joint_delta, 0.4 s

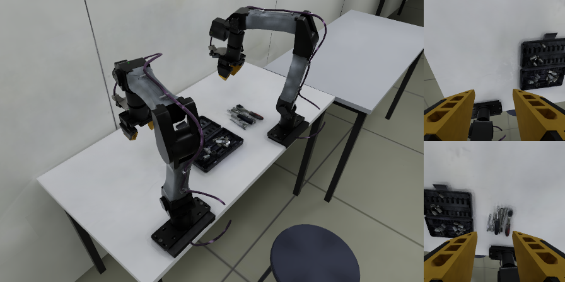R joints 14 84 79 -78 -1 12, 264 -240 196, 13 5 -99, 5 -100 -4, 51. L joints -16 76 77 -80 2 -10, 236 237 214, 17 -8 -98, -11 -99 6, 56. Camera -422 658 854, 48 -56 -67, -75 -66 0

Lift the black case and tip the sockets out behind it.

R613664483568457643481 L358594420570531324476
